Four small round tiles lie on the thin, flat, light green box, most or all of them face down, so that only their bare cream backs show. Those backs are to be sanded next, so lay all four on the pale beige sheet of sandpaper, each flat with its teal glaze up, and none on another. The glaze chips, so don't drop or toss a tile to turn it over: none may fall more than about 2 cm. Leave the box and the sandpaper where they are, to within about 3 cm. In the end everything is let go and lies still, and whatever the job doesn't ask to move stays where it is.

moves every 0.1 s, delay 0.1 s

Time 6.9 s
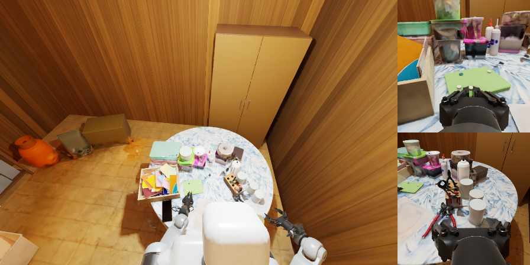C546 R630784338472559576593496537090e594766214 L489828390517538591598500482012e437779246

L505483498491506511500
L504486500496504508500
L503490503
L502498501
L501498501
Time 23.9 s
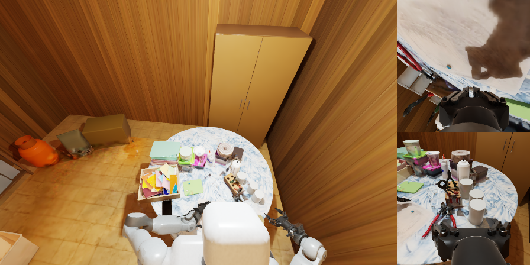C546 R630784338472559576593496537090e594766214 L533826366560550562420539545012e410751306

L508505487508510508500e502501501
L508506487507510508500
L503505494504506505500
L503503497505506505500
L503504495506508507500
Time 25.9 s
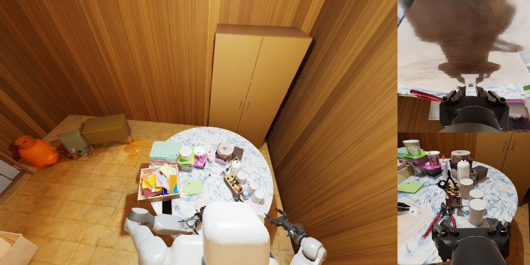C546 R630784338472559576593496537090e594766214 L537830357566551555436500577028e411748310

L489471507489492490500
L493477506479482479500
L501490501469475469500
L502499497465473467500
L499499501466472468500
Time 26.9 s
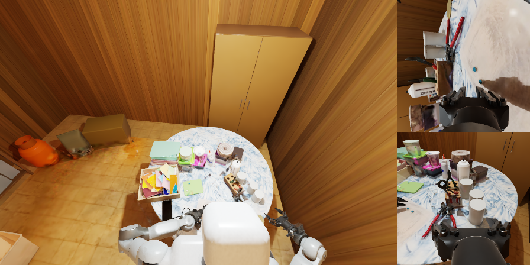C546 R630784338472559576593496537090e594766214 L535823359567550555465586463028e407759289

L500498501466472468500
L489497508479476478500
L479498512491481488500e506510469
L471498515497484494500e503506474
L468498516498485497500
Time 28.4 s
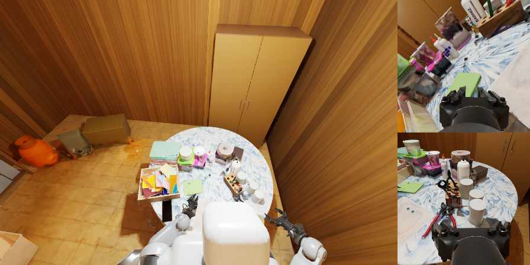C546 R630784338472559576593496537090e594766214 L501821381530544585562559448028e417771258

L473504512499483491500
L478504510500484490500e528512481
L480504509501484489500e530512481
L481506507500485488500
L483505506501486488500
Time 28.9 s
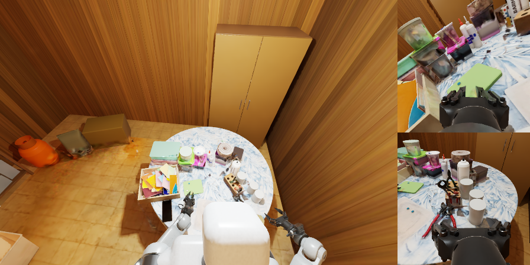C546 R630784338472559576593496537090e594766214 L491822387513540591584544468028e429777249

L485504505502486487500
L488507503502486487500
L491505502501492493500
L494505501501492492500
L492504502502490489500
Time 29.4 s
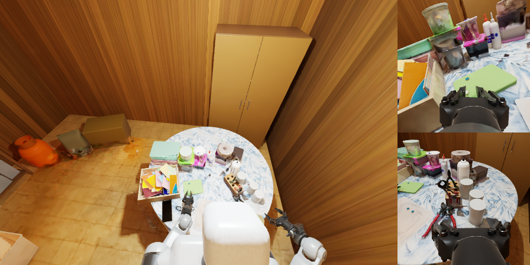C546 R630784338472559576593496537090e594766214 L486822389503536593595529486028e439779245

L496506500501493492500e506501500
L493505500502492492500e503501501
L494503502504490488500
L495505502504489486500
L493508501504489487500
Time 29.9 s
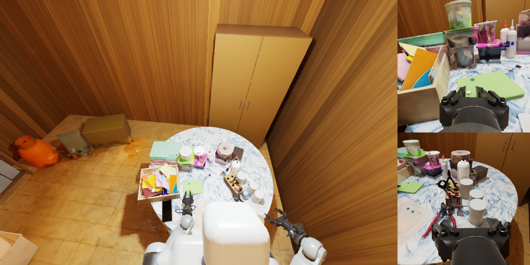C546 R630784338472559576593496537090e594766214 L483823391493531595600507505028e445781244

L495506500502493492500e500501503
L497505498499498498500e491500504
hold
hold
hold
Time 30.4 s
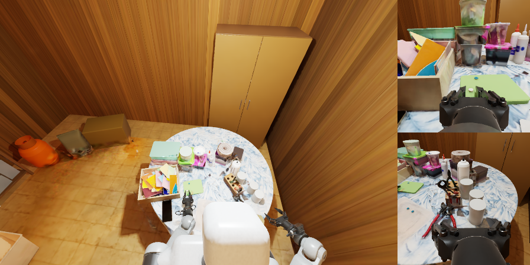C546 R630784338472559576593496537090e594766214 L482825391490531595599500511028e446781245

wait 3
L500502502
L500505503
L499506504
L500506503e486499512
L500505502e483499513
L500505502
L500504501
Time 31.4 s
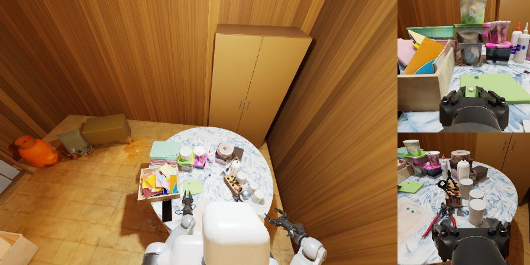C546 R630784338472559576593496537090e594766214 L482827393490530595599500511028e443781249

L499502500
hold
hold
L500501501500500500480
L499501502500500500480
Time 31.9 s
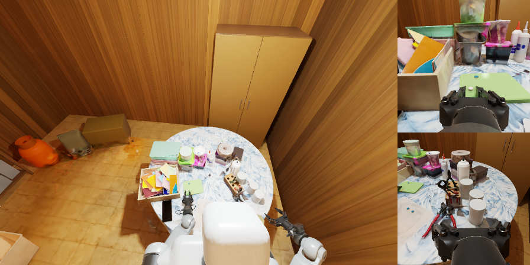C546 R630784338472559576593496537090e594766214 L482828393490531595599500511025e443781249

L500500502500500500487
L500499501e490499507
L500496500493500499500e488498508
L500491500487500498500
L502485499487502503500
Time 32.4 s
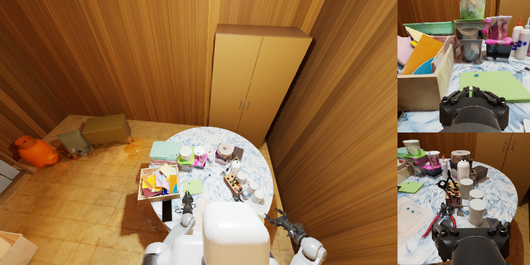C546 R630784338472559576593496537090e594766214 L482828393490538592599501511011e440781252

L503483498488505508500
L503488500493504505500
L502492502e493499507
Le494499504
hold
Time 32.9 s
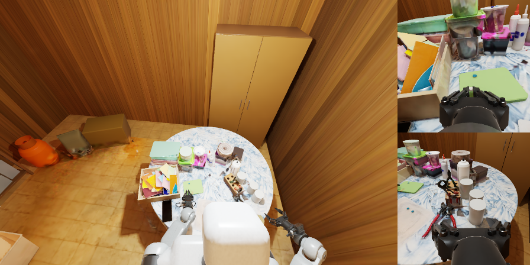C546 R630784338472559576593496537090e594766214 L482824392491550586599509505011e437780255

hold
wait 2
L508499496501508500500
L516500491501516500500
L519502485500520501500
L523501483499520500500
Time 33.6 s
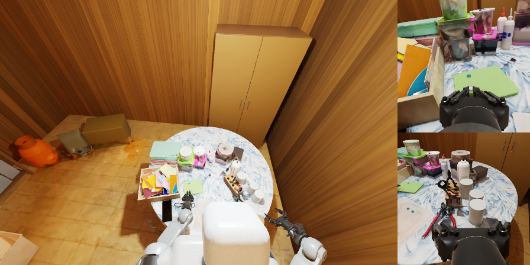C546 R630784338472559576593496537090e594766214 L488824389507549587599509487011e428777256

L519500486500520500500
L515500490500520500500
L505500495505523521500
L500499499512526540500
L504501498513528545500
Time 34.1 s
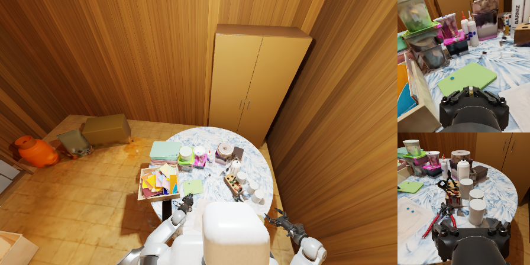C546 R630784338472559576593496537090e594766214 L493823385528549583579538451011e411767264

L503502498513528545500
L502501499513528545500
L501502499513528546500
L500502499513528546500
L499503499513528546500e494485524
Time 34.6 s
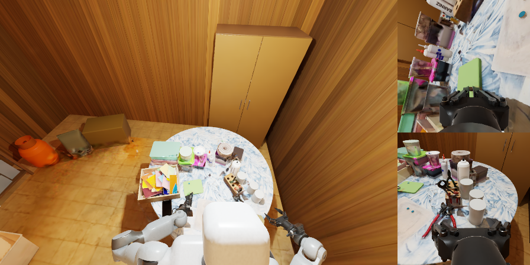C546 R630784338472559576593496537090e594766214 L495823384530549582493587451011e401755284

L498503499513527546500e496486522
L497503499514527547500
L508502493510522531500
L518503486505517516500e499499499
L526503480502515509500e501508488
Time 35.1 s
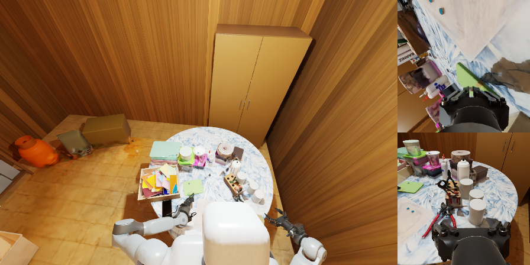C546 R630784338472559576593496537090e594766214 L499823382534549580428568489011e400748295

L527503479502514506500
L521501485502510503500
L521503484502511505500
L526502483503515507500e503506497
L527503482504515508500e504506496
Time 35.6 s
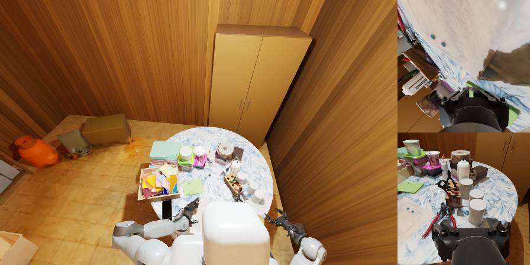C546 R630784338472559576593496537090e594766214 L512824372547550572421560511011e401750294

L522504484505514509500
L520506485506514509500
L517505488507514509500
L514507489507514510500
L512506491507513510500
